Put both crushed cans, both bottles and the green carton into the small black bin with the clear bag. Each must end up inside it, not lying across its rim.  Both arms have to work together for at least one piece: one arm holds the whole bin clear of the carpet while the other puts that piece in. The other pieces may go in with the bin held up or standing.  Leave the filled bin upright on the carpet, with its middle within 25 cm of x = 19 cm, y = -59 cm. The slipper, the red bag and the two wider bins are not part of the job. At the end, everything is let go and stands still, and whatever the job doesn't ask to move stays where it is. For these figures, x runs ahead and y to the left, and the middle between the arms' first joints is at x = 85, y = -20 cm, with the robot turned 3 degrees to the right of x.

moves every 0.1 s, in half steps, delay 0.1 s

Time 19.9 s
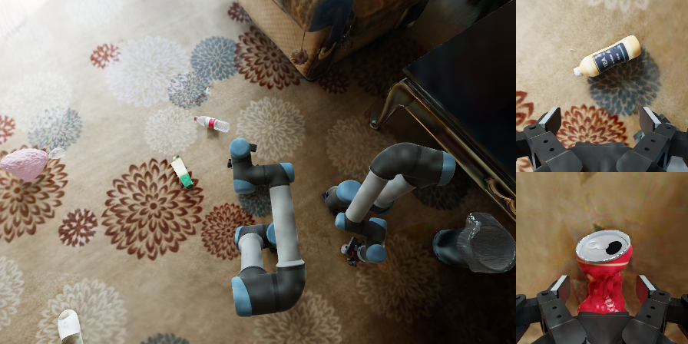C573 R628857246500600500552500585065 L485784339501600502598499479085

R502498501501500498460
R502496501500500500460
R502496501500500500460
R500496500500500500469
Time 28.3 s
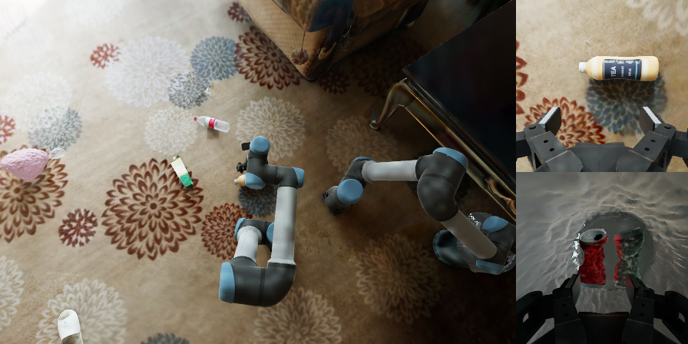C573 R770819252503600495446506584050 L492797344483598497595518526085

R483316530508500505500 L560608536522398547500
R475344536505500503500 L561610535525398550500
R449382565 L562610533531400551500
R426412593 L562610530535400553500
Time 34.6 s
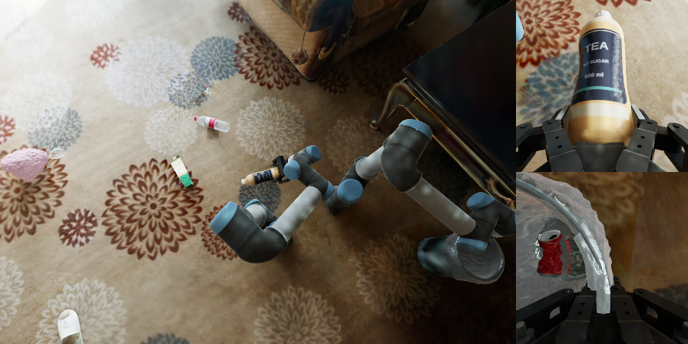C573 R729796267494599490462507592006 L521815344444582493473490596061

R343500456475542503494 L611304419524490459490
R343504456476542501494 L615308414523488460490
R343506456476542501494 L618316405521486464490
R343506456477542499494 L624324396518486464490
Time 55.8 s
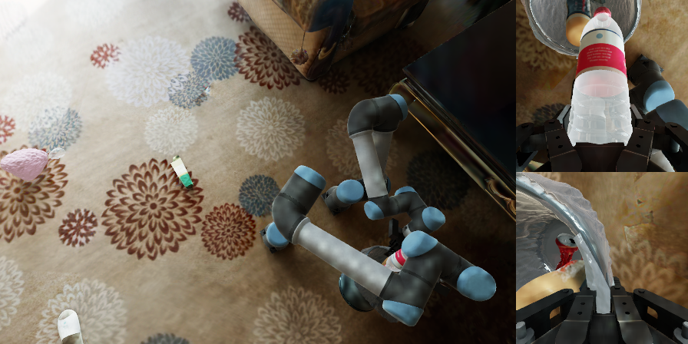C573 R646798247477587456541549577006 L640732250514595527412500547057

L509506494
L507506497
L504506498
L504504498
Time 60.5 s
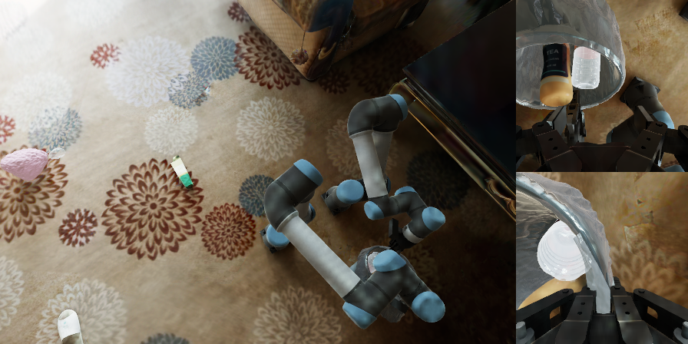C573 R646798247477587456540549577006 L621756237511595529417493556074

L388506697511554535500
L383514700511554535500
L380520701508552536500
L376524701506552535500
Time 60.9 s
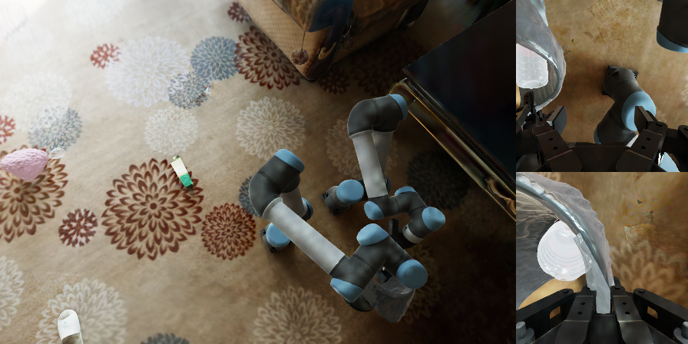C573 R646798247477587456540549577006 L609756260505595532434479572074

L372528698504550534500
L369532696504550534500
L365536691504550531500
L363538688504548531500
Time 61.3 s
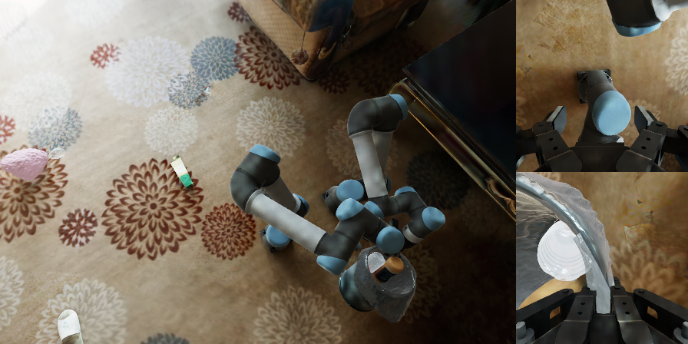C573 R646798247477587456540549577006 L594759284499594533455470584074

L360542684502548530505
L358546680502546530505
L354550672503546528505
L352554667503544528505
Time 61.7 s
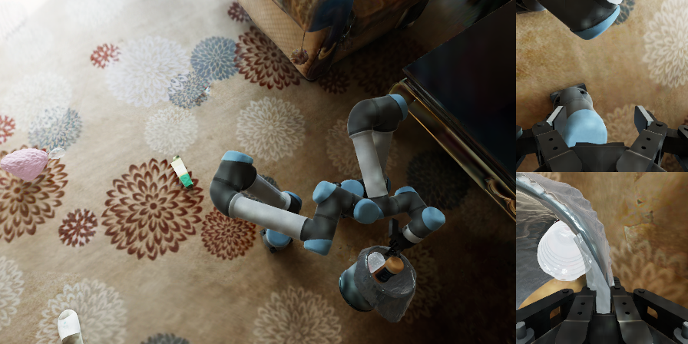C573 R646798247477587456540549577006 L578763306494593535477464591076

L347556656503542525500
L345560648503540525500
L339564636503540525500
L335566627504538524500
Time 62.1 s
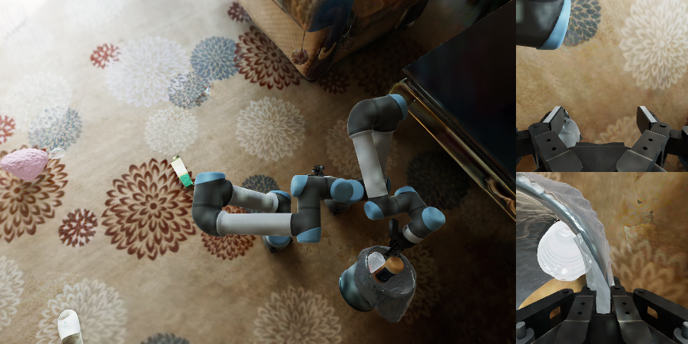C573 R646798247477587456540549577006 L560770326491592537498462593079

L327568614505536525500
L322570602505534525500
L315572588505532525500
L309574575504532527500
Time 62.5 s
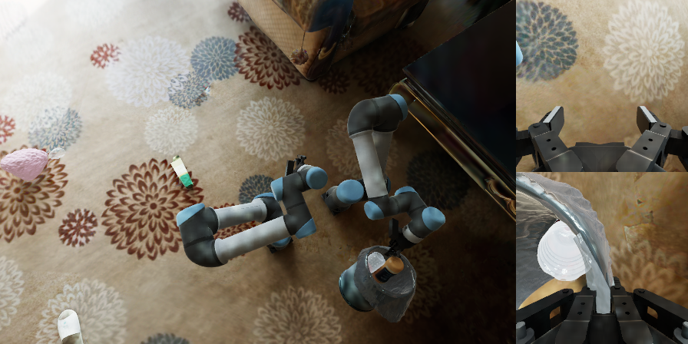C573 R646798247477587456541549577006 L540778340488591541516461591079

L306576558503530525500
L302578546503530525500
L299580532503528525500
L295580523503526525500
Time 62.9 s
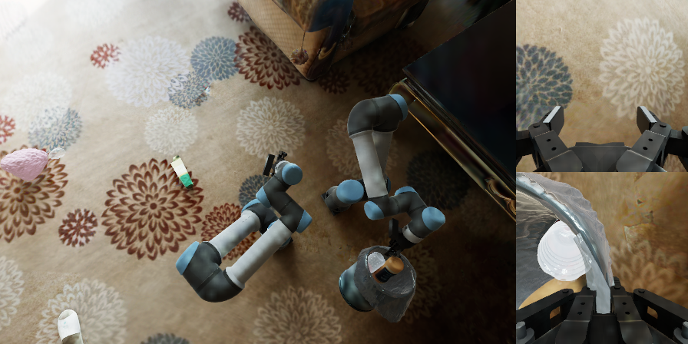C573 R646798247477587456540549577006 L518787348484589544532463587079

L294582513503526525500
L294584503502526527500
L292588494502526527500
L292592487500526529500
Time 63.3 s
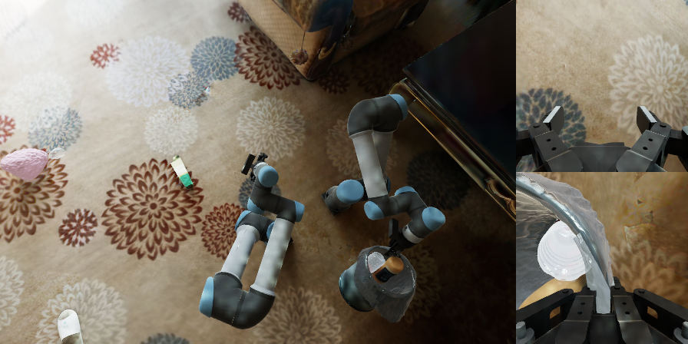C573 R646798247477587456540549577006 L494796351481586547545465582079

L292596480500526529500
L290598475502526530500
L292602468501526532505
L292604464501528532505
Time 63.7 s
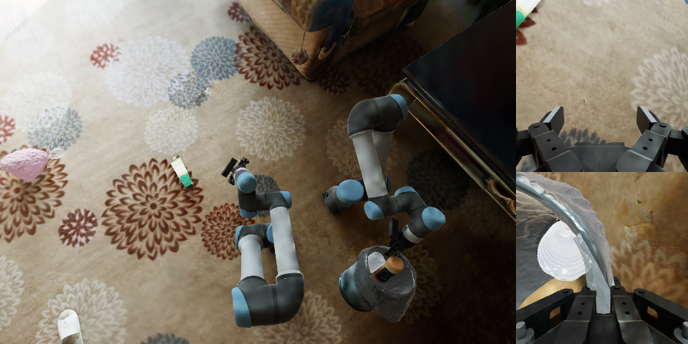C573 R646798247477587456540549577006 L469807350476583550558471576079

L293606460501528532505
L295608456498528532505
L296612454498528532500
L297612453500528533500
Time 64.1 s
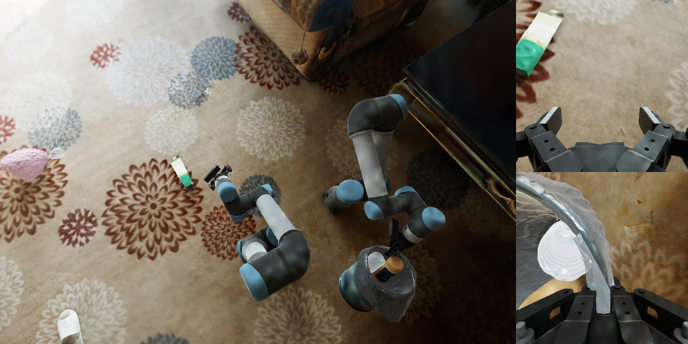C573 R646798247477587456540549577006 L445819346471580553570479569084

L299612454500528533500
L302610453502528534500
L323602457501524532500
L341592462500522529500
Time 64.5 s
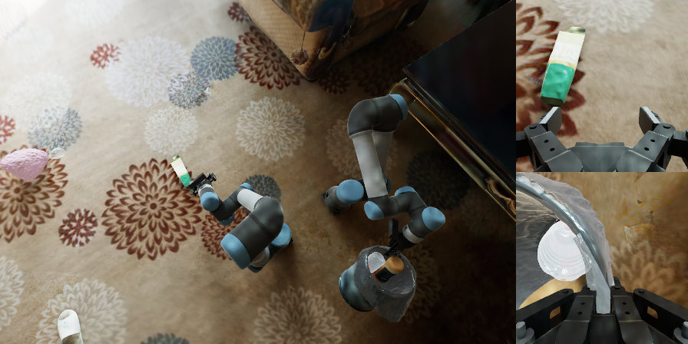C573 R646798247477587456540549577006 L421832341467575557580489560084

L377572469501516524500
L406556475501512517500
L439536484500508512500
L463524491500504507500
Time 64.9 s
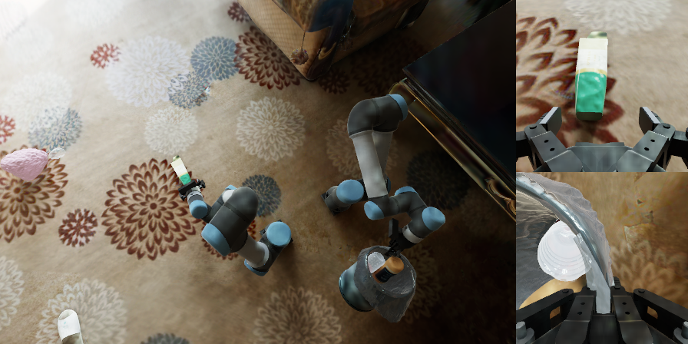C573 R646798247477587456540549577006 L406841338464572560585498553084

L480514494
L489508498
L494504498
L496504500
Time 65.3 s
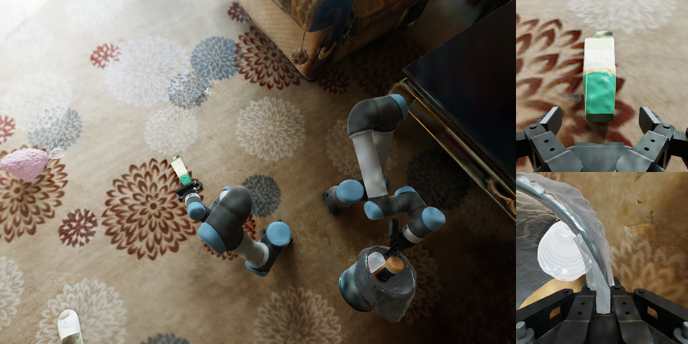C573 R646798247477587456540549577006 L403843337463571560586500552084

L496502500
hold
hold
hold
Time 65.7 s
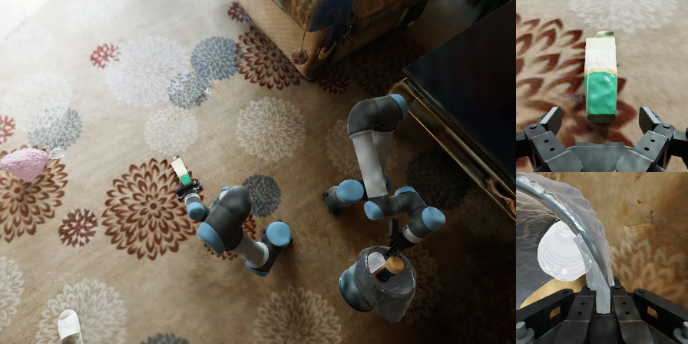C573 R646798247477587456540549577006 L402843337463571560585500552084

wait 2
L496510507
L490522515500496500500
L481546530
L471568545
L468580553
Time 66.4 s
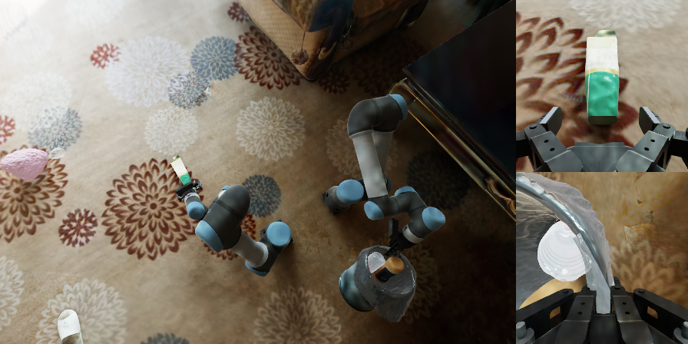C573 R646798247477587456540549577006 L401846338463571560585500553084

L467586555
L471576548
L477564540
L484544528
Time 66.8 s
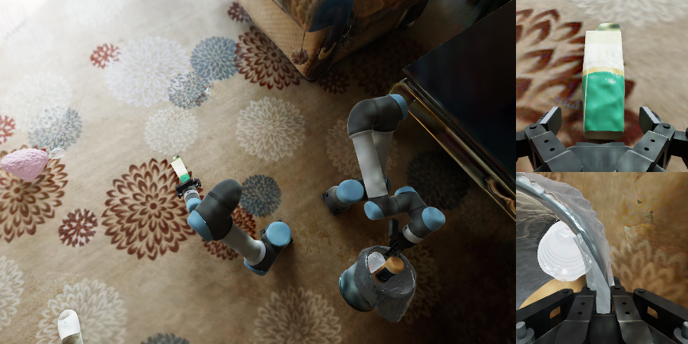C573 R646798247477587456540549577006 L397855344462571560584500554084

L491528518
L495514511500500500492
L500506507500500500492
L500500504500500500460
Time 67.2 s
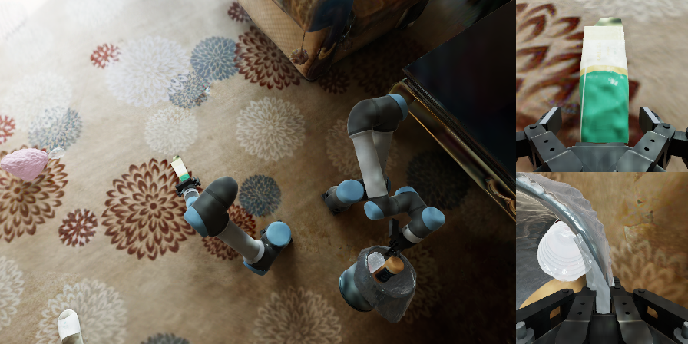C573 R646798247477587456540549577006 L395860347462571560584500554084

L501496503500500500460
L502492501500500500460
L501492498500500500460
L501492498500500500460
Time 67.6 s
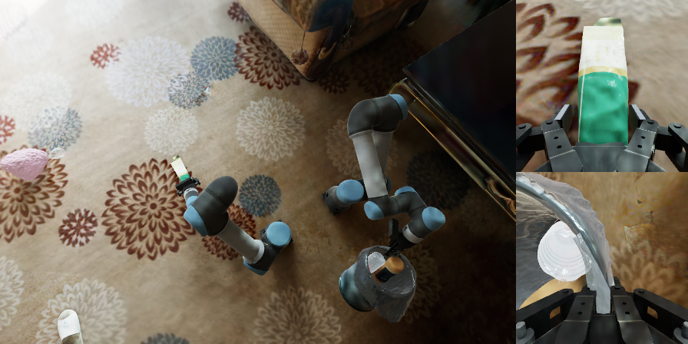C573 R646798247477587456540549577006 L395860347462571560584500554055

L501492498500500500460
L501492498500500500460
L501492498500500500460
L501492498
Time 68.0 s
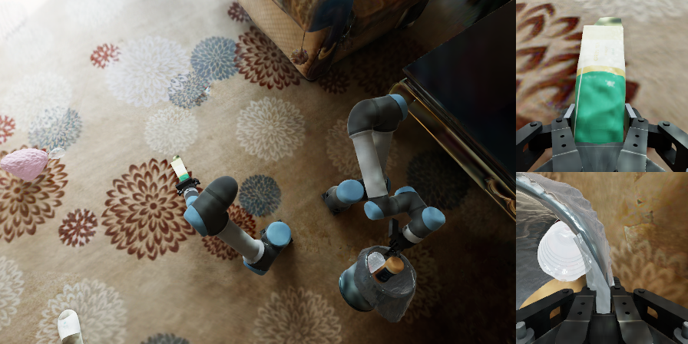C573 R646798247477587456540549577006 L395860347462571560584500554048

L501494498
L501496498
hold
hold
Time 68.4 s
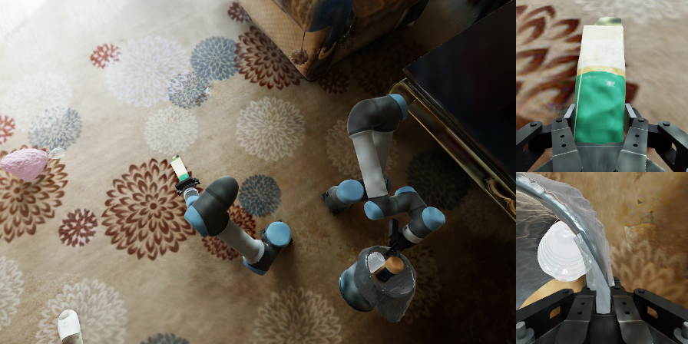C573 R646798247477587456540549577006 L395859347462571560584500554048

L501488498
L501476498
L510442499499498497490
L521414501500496496490
L560388503501488484490
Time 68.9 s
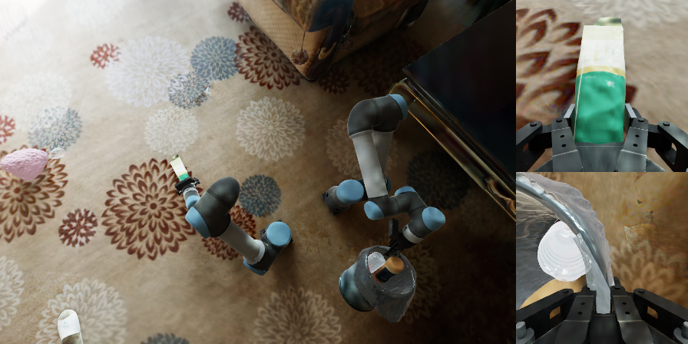C573 R646798247477587456540549577006 L395855347462571560584500554048

L597370505501482477490
L634368506502474468490
L662370507502468461490
L682378505501464458490
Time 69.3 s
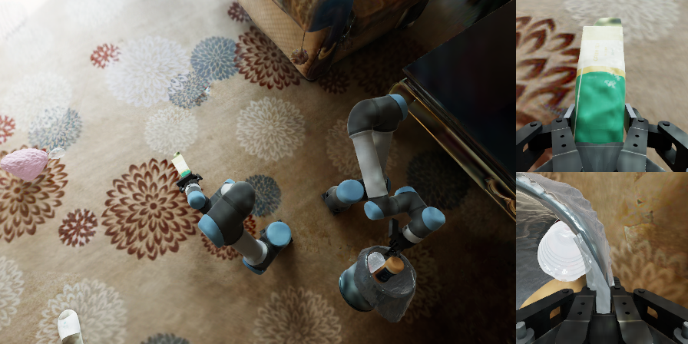C573 R646798247477587456540549577006 L405841348464574558580492559048

L692384505501462458490
L698390503501462458490
L699394502501460458490
L701396498502462461490
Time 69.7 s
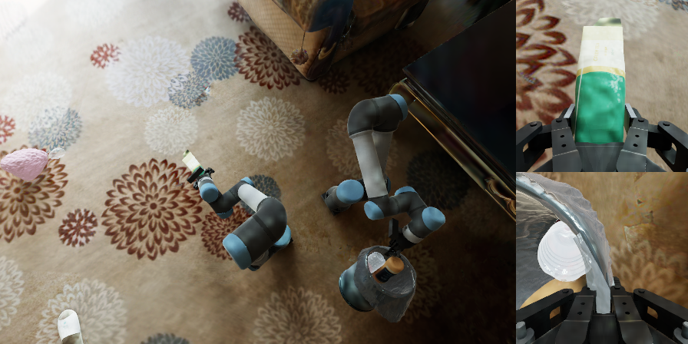C573 R646798247477587456541549577006 L428826349470579553568479571048

L702398497502462461490
L701398494501462462490
L702398492499462464490
L700398488498464466490
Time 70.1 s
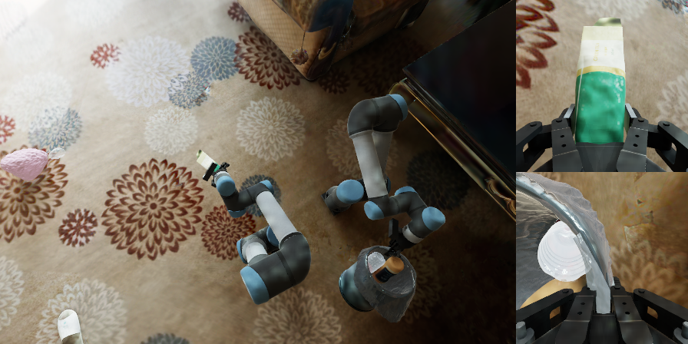C573 R646798247477587456540549577006 L452813349475584549551468580048

L698398487499464468490
L698398485498466470490
L694396482497466472490
L694398480496468473490
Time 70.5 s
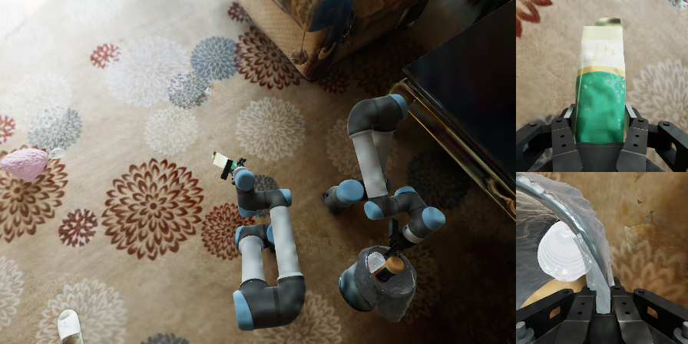C573 R646798247477587456540549577006 L476801348480587545534463587048

L690398478494468477490
L689400472491468477490
L689400469490470479490
L687400461490470479490
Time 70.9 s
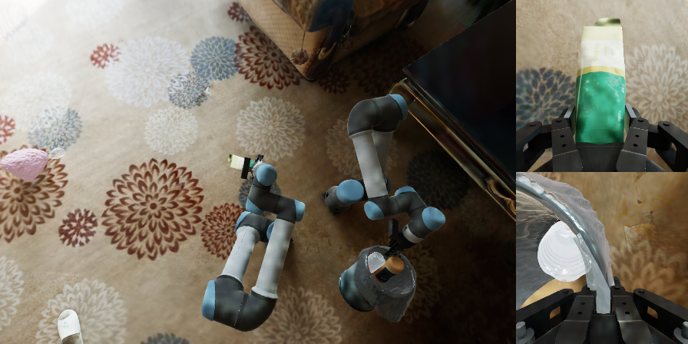C573 R646798247477587456541549577006 L500789346484591539517463591048

L686398455490470479490
L685398445490468482490
L683398437490468482490
L682398424490468482490
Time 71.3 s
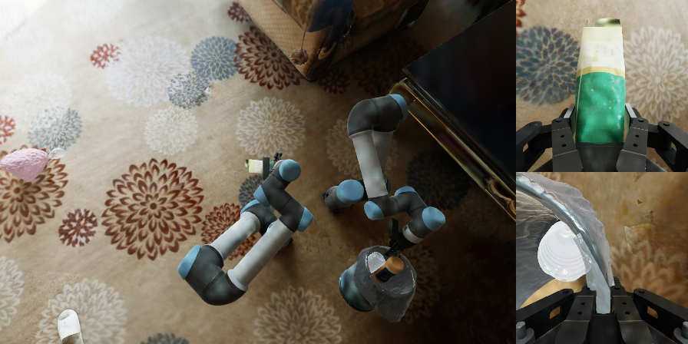C573 R646798247477587456541549577006 L522778341488594533502467594048

L678398415492468483490
L673398402492468483490
L667398391494468484490
L662400378495468482490
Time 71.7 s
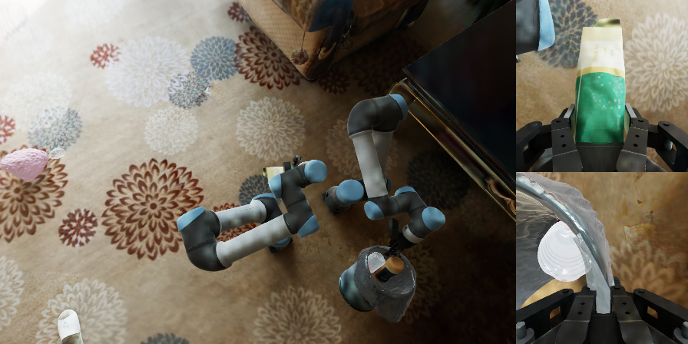C573 R646798247477587456541549577006 L544766331491595528487471595048

L657402370496468483490
L655404362497468482490
L652406356499466483490
L654408349499466483490
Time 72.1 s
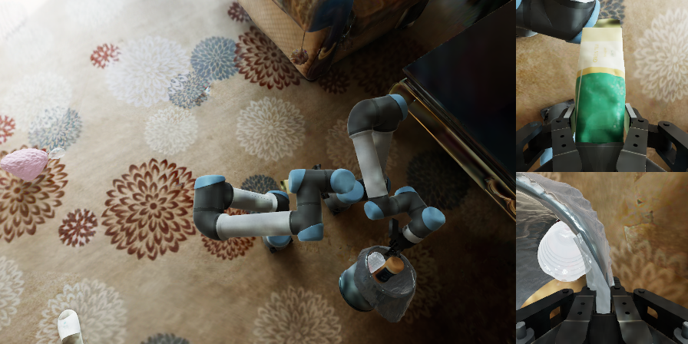C573 R646798247477587456540549577006 L563754317494596526473474593048

L655410345499464483490
L657414342500462481490
L658416340500460481490
L662422340500458478490
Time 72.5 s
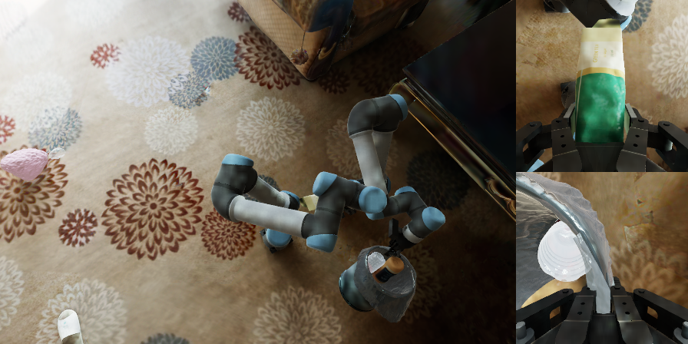C573 R646798247477587456540549577006 L581744299498597525457476587048

L665428340500456478490
L671436341501456477490
L677444343499454476490
L684456347500452474490
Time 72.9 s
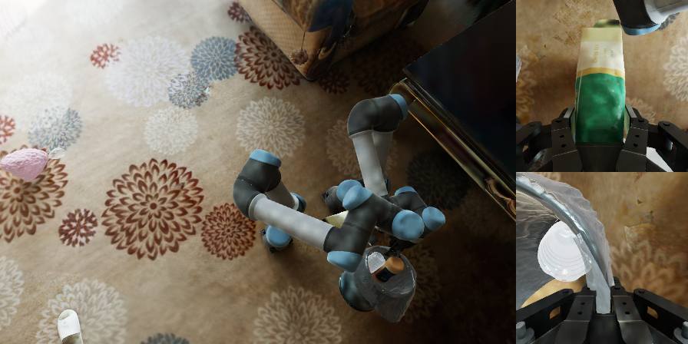C573 R646798247477587456540549577006 L600735281502597525440481578048

L689464351498450473490
L691480359498450473490
L692490364498450473490
L676502382498456473490
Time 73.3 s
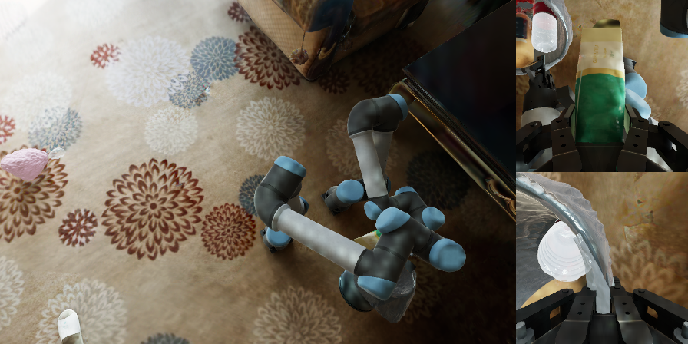C573 R646798247477587456540549577006 L622730264507596526424488564048

L660512396499460476490
L625514421499470480490
L596514440498478484490
L564512460499486490490
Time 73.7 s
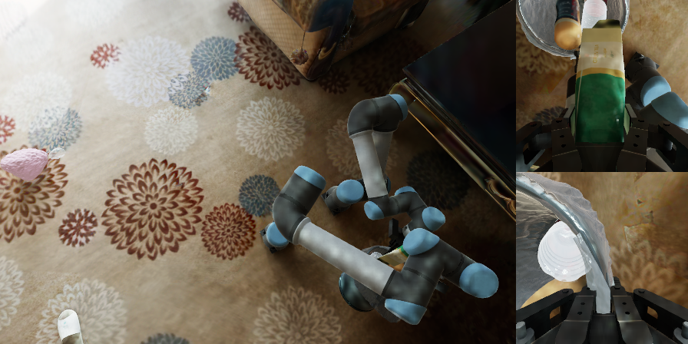C573 R646798247477587456540549577006 L640731251512595527414497550048

L541508474499492494490
L524504485
L514502490
L510502492
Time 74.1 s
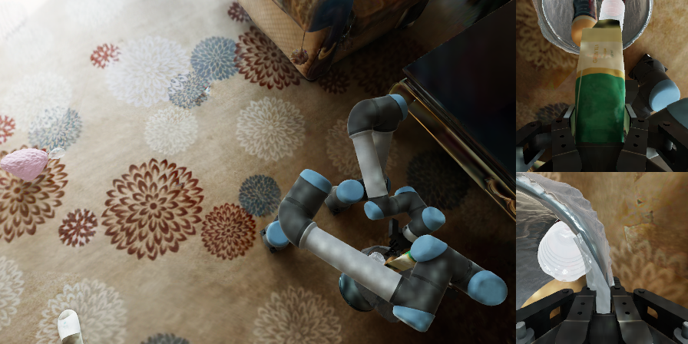C573 R646798247477587456540549577006 L646732248514595527411500546048

L509502494
L506502494
L505500496
hold
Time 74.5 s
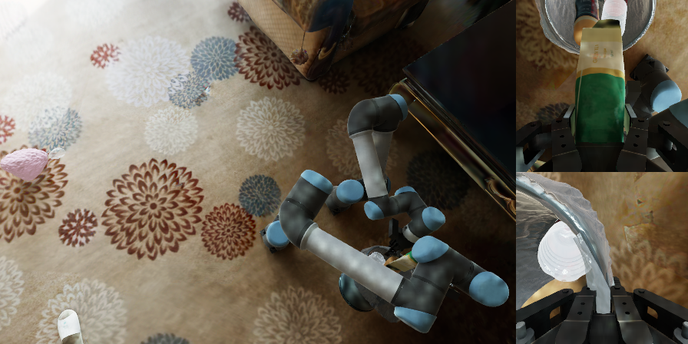C573 R646798247477587456540549577006 L647732247514595527411500546048

hold
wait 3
L495512497
L492522490
L485554476497500501490
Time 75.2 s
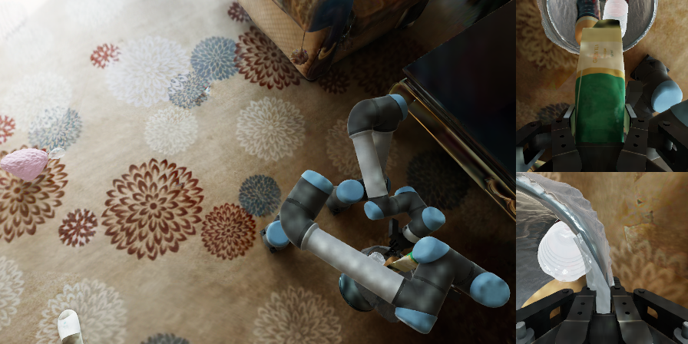C573 R646798247477587456541549577006 L647732247514595527411500546048

L479582463496500502490
L472606451493500503490
L467624441492500505490
L464632438490500505490
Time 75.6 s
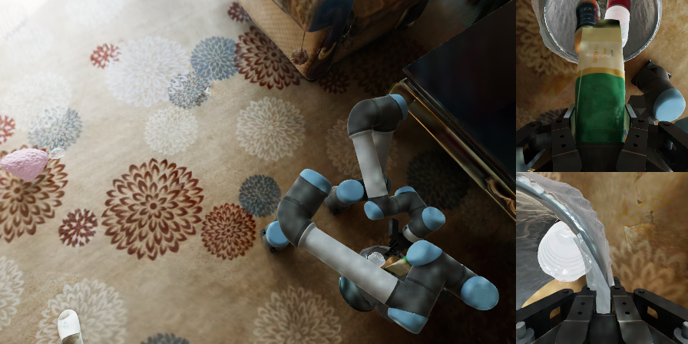C573 R646798247477587456541549577006 L645741243514596526411500546048

L463636436490500505490
L464636438488500507490
L462634440488500507490
L466630442487500509490
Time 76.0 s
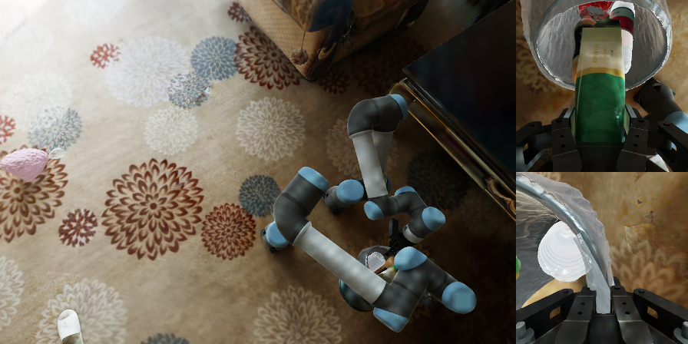C573 R646798247477587456541549577006 L641756235511597522411500546048

L466626445486500507490
L468616451486500507490
L470608454486500507490
L473596461487500506490
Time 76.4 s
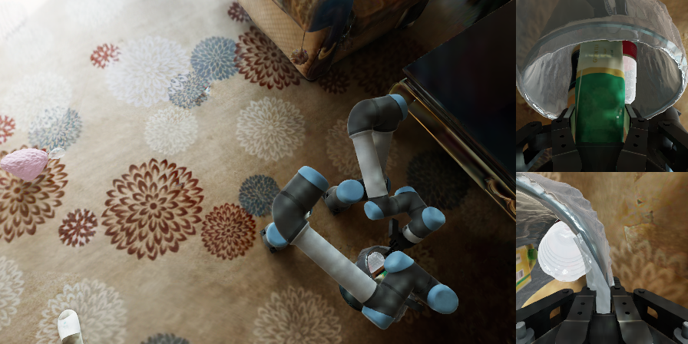C573 R646798247477587456541549577006 L638771228509598517411500546048

L477588466488500507490
L481572474490500505490
L485560479491500506490
L490542486493500503490
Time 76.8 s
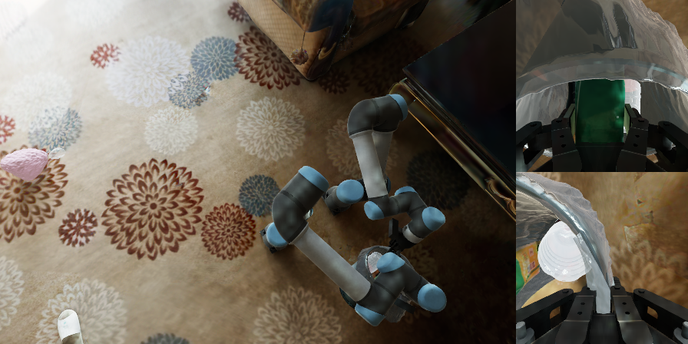C573 R646798247477587456541550577006 L635782224506599511412500547048

L491528492
L495518497499500502517
L496510500499500502517
L497506501499500502517
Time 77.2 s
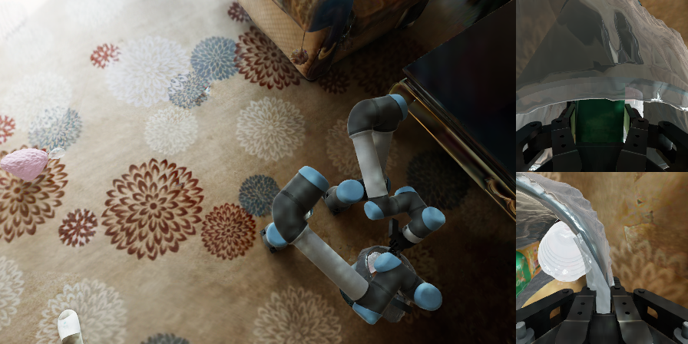C573 R646798247477587456541550577006 L634785222505599509412500547048

L496504502499500502517
L496504502499500502515
L498502503
hold
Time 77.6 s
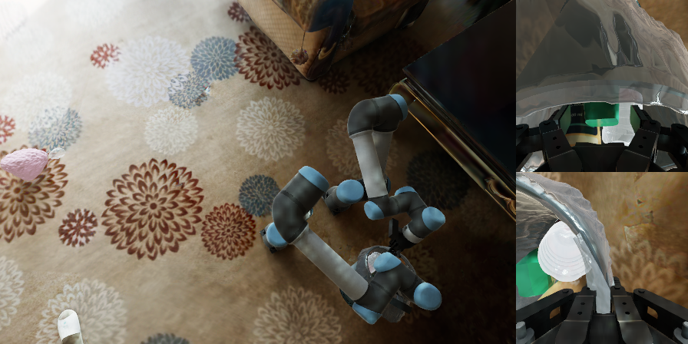C573 R646798247477587456541550577006 L634786222505599509412500547065

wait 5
L501486498
L501474498
L499436497
L499402497
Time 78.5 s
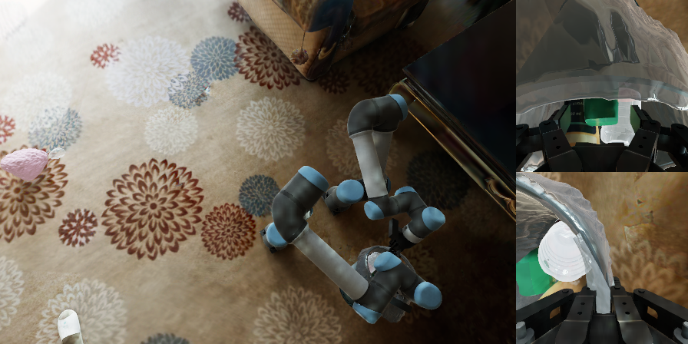C573 R646798247477587456541550577006 L634785223504600509412500547065

L496368495501500498505
L493344493501500498505
R513500499503500499494 L466340478501500498514
R524500496506498499494 L442344465500500500514
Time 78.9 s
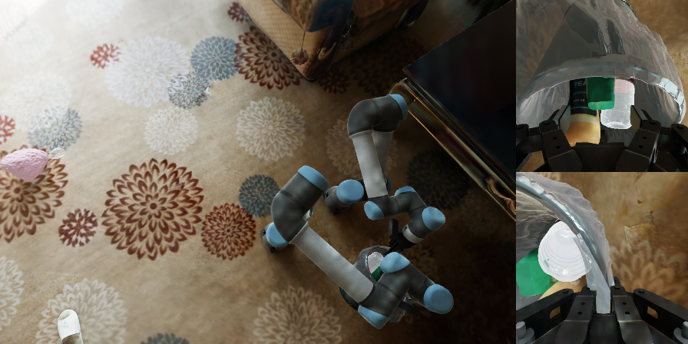C573 R646798247477587456541549577006 L633771222504599509411500547067

R556498491509498497494 L422368455500500500514
R585496486513496494494 L409392449500500500514
R613496480519496493494 L419424455500500500507
R633494478523496491494 L431446463500500500506
